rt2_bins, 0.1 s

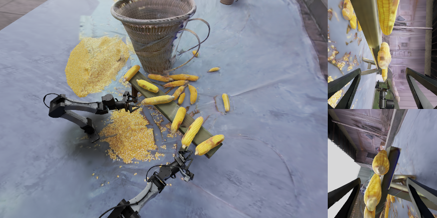R 446 -300 257, 100 -6 5, 3 -22 -97, 98. L 385 199 259, 90 -44 -2, 2 0 100, 98. Camera 189 -399 1102, 32 44 -84, 81 -58 0

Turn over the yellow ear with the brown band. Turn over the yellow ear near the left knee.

0 128 128 128 128 128 128 0 132 125 131 128 125 128 0
